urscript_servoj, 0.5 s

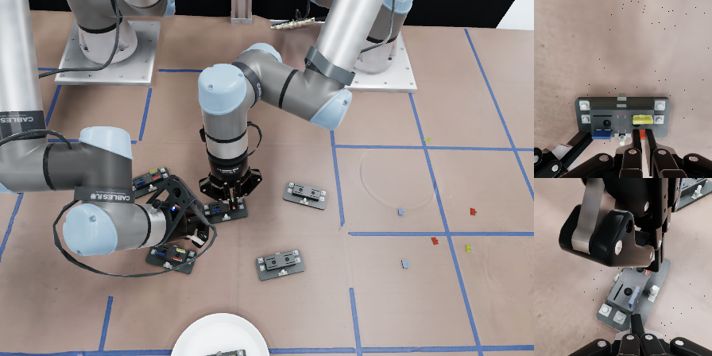R joints 94 -53 93 -105 -60 -133, 529 -69 20, -41 48 -78, 76 65 0, 0. L joints -119 -118 -106 -37 98 139, 499 -10 42, 19 5 -98, -22 97 0, 7. Camera 871 14 798, -50 6 -86, 2 100 6
servoj([1.6410, -0.9335, 1.6214, -1.8339, -1.0475, -2.3278]) # right
rq_move(255) # right
servoj([-2.0749, -2.0529, -1.8521, -0.6443, 1.7138, 2.4248]) # left
rq_move(235) # left

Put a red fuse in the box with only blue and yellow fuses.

servoj([1.6287, -0.9635, 1.6251, -1.7991, -1.0544, -2.3415]) # right
rq_move(254) # right
servoj([-2.0722, -2.0097, -1.8345, -0.7050, 1.7120, 2.4365]) # left
rq_move(161) # left
